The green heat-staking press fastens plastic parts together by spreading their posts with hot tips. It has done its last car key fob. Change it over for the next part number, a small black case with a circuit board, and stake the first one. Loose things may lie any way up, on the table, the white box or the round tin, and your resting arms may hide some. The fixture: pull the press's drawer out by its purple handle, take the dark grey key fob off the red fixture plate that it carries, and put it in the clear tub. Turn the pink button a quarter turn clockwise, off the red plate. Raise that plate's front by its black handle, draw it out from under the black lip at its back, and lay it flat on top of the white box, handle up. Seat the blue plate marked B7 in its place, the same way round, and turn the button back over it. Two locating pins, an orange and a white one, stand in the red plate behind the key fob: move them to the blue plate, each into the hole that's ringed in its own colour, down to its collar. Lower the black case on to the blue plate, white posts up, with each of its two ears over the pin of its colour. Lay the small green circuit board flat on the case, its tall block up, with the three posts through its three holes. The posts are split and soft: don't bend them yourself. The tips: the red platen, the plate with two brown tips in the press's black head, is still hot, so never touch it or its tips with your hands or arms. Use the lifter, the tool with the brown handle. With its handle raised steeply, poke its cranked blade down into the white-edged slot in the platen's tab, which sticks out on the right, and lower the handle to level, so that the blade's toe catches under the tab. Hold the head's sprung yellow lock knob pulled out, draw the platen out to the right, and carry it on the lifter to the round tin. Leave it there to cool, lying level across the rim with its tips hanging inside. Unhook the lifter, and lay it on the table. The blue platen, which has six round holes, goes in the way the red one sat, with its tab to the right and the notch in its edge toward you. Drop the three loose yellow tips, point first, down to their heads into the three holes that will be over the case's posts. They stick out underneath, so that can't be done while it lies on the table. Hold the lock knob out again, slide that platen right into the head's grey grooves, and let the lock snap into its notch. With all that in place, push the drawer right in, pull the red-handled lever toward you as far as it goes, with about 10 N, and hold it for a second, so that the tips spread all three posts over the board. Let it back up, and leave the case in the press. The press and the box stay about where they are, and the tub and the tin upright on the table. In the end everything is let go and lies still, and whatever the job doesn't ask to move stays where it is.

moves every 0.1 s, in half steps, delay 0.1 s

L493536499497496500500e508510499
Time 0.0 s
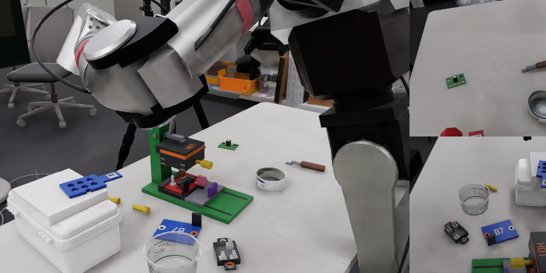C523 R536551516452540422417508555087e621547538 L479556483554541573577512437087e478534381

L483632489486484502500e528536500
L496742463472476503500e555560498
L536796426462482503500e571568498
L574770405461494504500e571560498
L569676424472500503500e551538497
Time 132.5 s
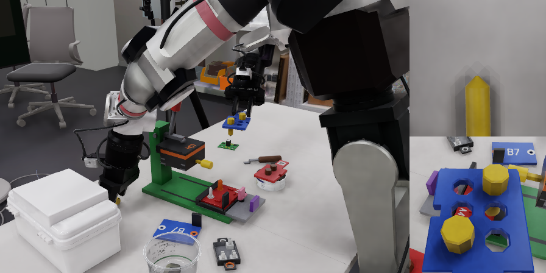C523 R524599528478558421404500527030e592531560 L440643482477597509539500592031e478542431

L496514502
L499508502500500500476
L500502503500500500476
L499500502500500500489
L500500503500500500492
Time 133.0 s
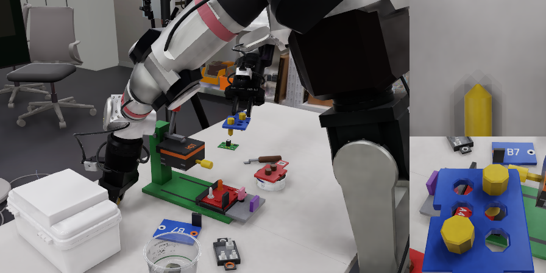C523 R524599528478558421404500527030e592531560 L439645482477597509539501592017e479543434

L502500501500500500492
L502500501501500498492
L498490499
L498478499
L500456497
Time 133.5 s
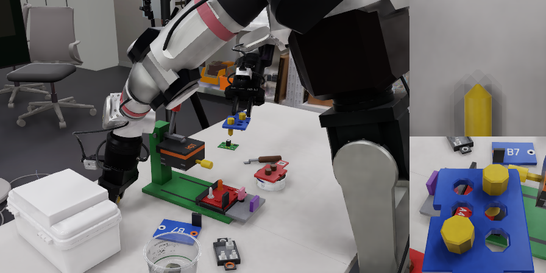C523 R524599528478558421404500527030e592531560 L439642483478597510538500592017e478542432

L503440497
L500462497
L502490501
hold
hold
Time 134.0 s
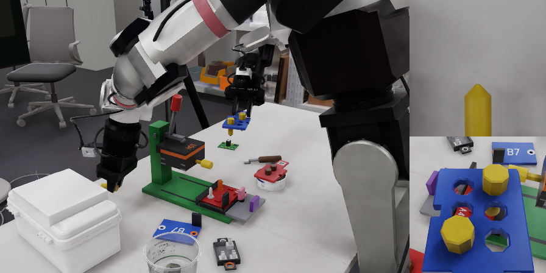C523 R524599528478558421404500527030e592531560 L439635482478597510539500592017e472538426

L506498499500498497490e498500496
L517492498501496493490e493494489
L532482495501492483490e487488482
L546470491501492473490e481482472
L560454492504492467490e476476466
L576442489503492461490e476472460
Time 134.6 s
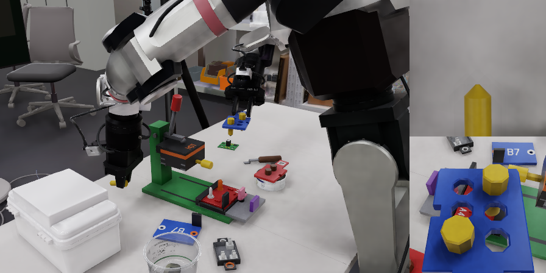C523 R524599528478558421404500527030e592531560 L449628481496599510532492594017e469535421

L588432483501494457490e475470457
L594420478500498456490e477466456
L599410472500504456490e480464455
L599404467498508458490e481464457
L594406460496510461490e486466460
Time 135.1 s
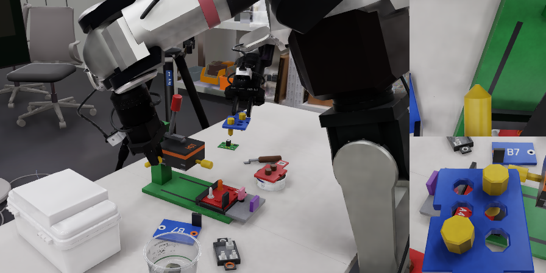C523 R524599528478558421404500527030e592531560 L475606475536593509526481595017e463526410

L584412457495510465490e489468466
L568422460495510471490e491472470
L552440467496508479490e495480478
L529466480497506487490e497488487
L510488490e498496496
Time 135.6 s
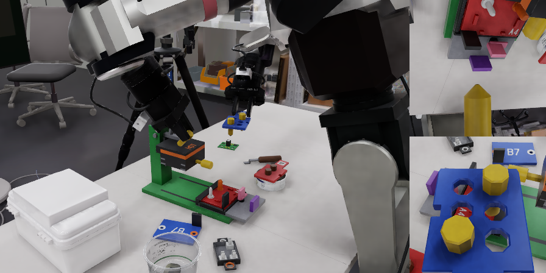C523 R524599528478558421404500527030e592531560 L491588466557582502528478593017e461520404

hold
hold
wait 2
L512502507501498498490e503508500
L539508529503490493490e513534506
L573514556504480483490e530568511
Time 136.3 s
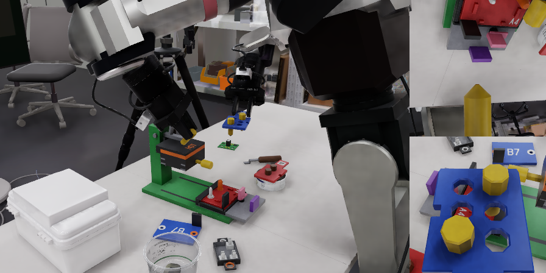C523 R524599528478558421404500527030e592531560 L494589469559581504525477594017e464525404

L598512579506470474490e549594516
L608502595506458464490e571610514
L606488601504446457490e595614507
L588478601500436452490e611608502
L560470595496434448490e621592500
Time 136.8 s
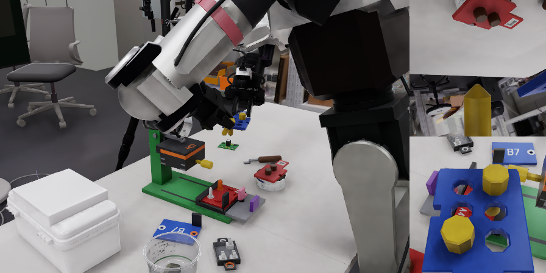C523 R524599528478558421404500527030e592531560 L520588493574557536475474593017e482548407

L531472579491434447490e621572500
L507482562489440453490e612552498
L493490541489452463490e588534499
L491496521493470477490e554518497
L495498506499488492490e521506499
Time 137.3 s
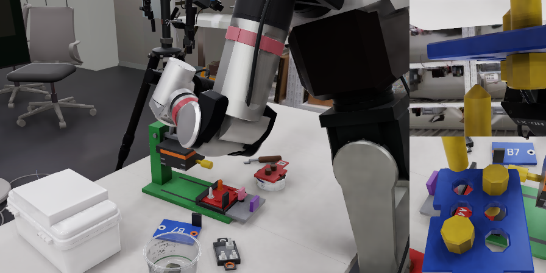C523 R524599528478558421404500527030e592531560 L523583507567535565430500572017e506562407

hold
hold
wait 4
L499510502503500497490
L499518502504500495490
L499522502
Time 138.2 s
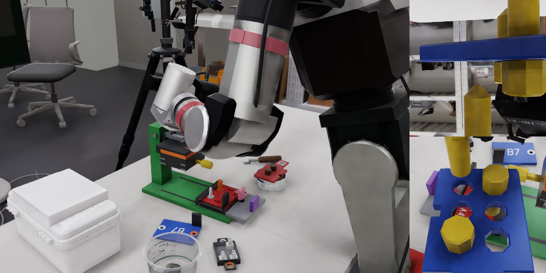C523 R524599528478558421404500527030e592531560 L523585508567532567429500571017e508562407

L500520500e481494495
L500518500e475492493
L500520497
L500518500
L500516500
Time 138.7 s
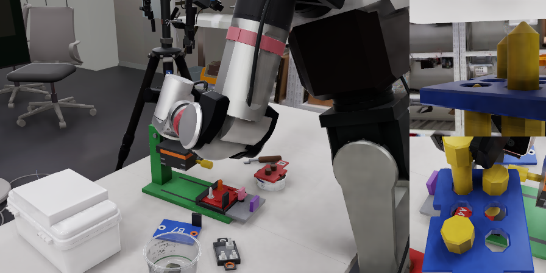C523 R524599528478558421404500527030e592531560 L522590507567532567429500571017e506562406

L502508501500500500514
L502502501500500500510e488496498
L502500501500502500505e488496498
hold
hold
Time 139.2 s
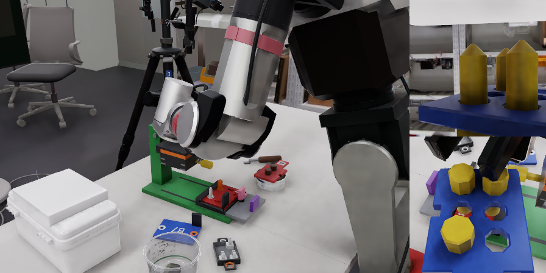C523 R524599528478558421404500527030e592531560 L522591508567532567429500571026e505561406

hold
L495494493
L489486488
L474466474
L462450461
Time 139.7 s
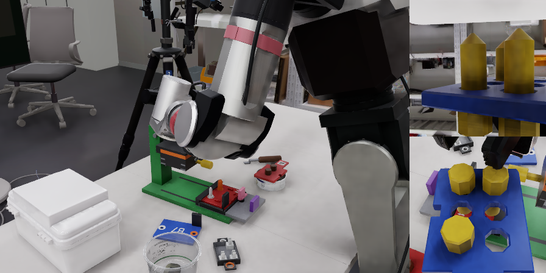C523 R524599528478558421404500527030e592531560 L520587505568532567430501571026e503561405

L473468476
L493492492
hold
hold
hold
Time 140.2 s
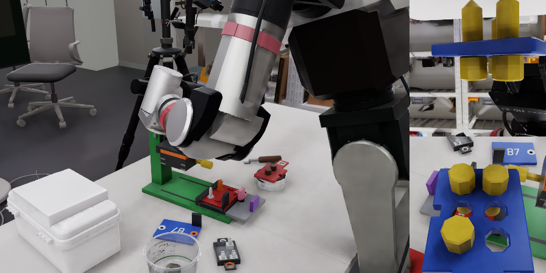C523 R524599528478558421404500527030e590532559 L517583502567532567429500571026e501559401

hold
R493506502e496504499
R475518508500508503490e485514490
R453536514500518503490e473526483
R439552518499526502490e462534474
R435558514499528502490e454536468
R442560512500526500490e454534465
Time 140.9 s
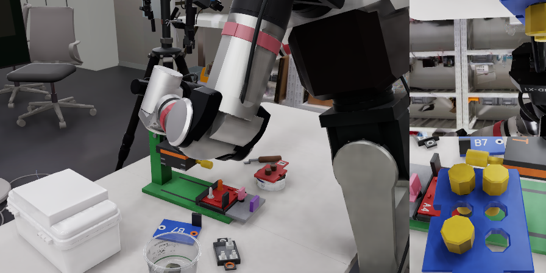C523 R512609531464557426410499543030e584538554 L517583502567532567430500571026e501559401

R452558508501524498490e458530466
R464546507501520498490e467522471
R479528504501512498490e478514482
R490510502e491504492
R496502502
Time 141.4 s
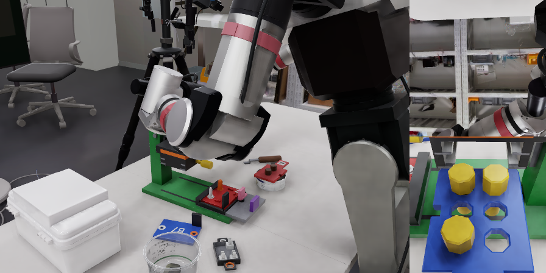C523 R505619532455558432416500555030e577543548 L517583502567532567430500571026e501559401

hold
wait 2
L503504500499502504500e499500502
L513518497499508514500e492498504
L520534491497518529500e479494506
L523548488498528544500e470490512
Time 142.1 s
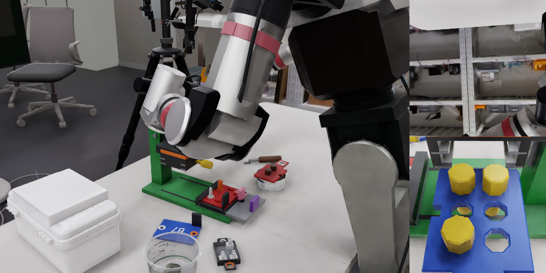C523 R505619532455558432416500555030e577543548 L519587500568540561435494576026e499558402

L521560481498536557500e463486514
L511568473497542564500e459482516
L495570468500546570500e456478516
L478566467504548572500e455476515
L464558468504548572500e456474513
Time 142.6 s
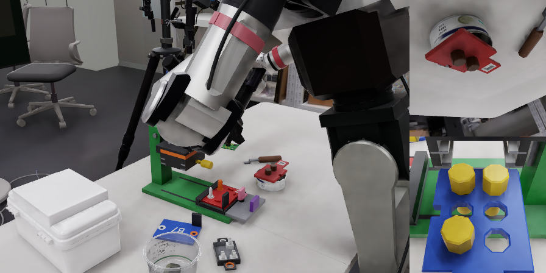C523 R505619532455558432416500555030e577543548 L520606492550578537481469593026e489554405

L450546473505548571500e457472515
L444536478507548567500e459470513
L443524482508544560500e461470510
L448512489507538552500e468474508
L454504496507532542500e475478508
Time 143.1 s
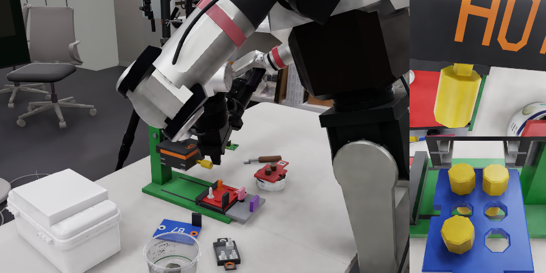C523 R505619532455558432416499555030e577543548 L506615486510595529538469587026e479547407

L466500498506524531500e482482506
L479498501503514518500e489490504
L493498502502506507500e496496505
L497498503
L499498504
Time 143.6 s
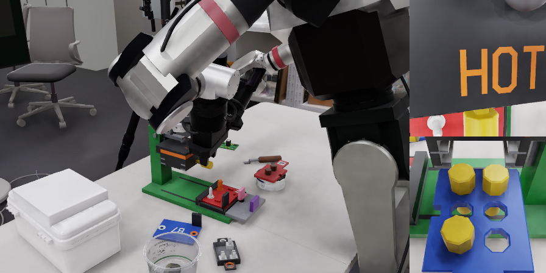C523 R505619532455558432416499555030e577543548 L501615485500595530552474581026e476544408

L499498504
L499498504
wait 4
L500508503500500500510
L501516506500500500510
L499518504499500502506
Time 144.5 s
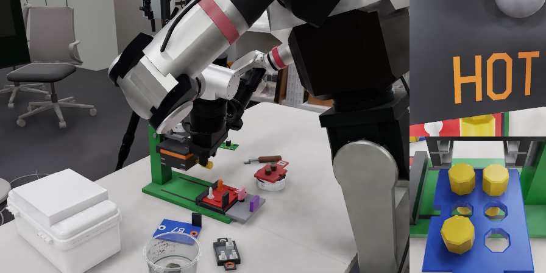C523 R505619532455558432416499555030e577543548 L501616487499595531552474581035e477545409

L500516503
L500514503
L500514503
L500512503
L502512501
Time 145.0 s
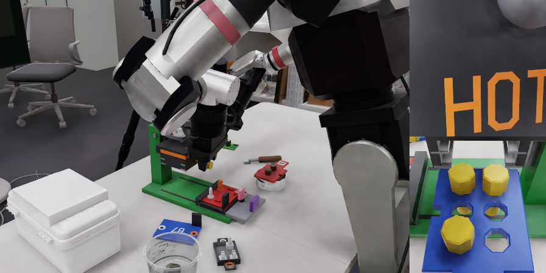C523 R505619532455558432416499555030e577543548 L501620488499595531552474581036e478546410

L500508500
L501508498
L503508500
L502510501
L500508500
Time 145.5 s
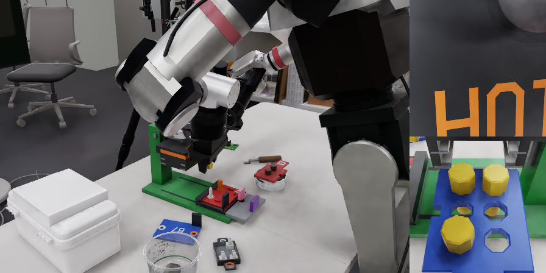C523 R505619532455558432416499555030e577543548 L501621489499595531552474581036e478547411

L500504497500500500473
L500502497500500500473
L500502497498500499486
L501500498498500499489
L501500498500500500489
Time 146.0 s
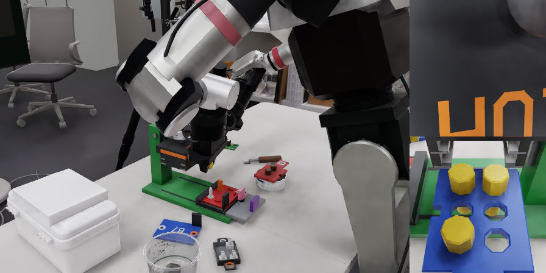C523 R505619532455558432416499555030e577543548 L501622488499595531553474581021e479547411

L501502498500500500489
L505502497
L507500495
L509500495
L509500495
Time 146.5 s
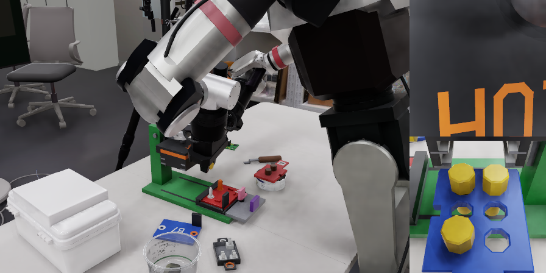C523 R505619532455558432416499555030e577543548 L502622488499595531552474581021e479547410

L509500495
L509500495
L509500495
L509500495
L505500497
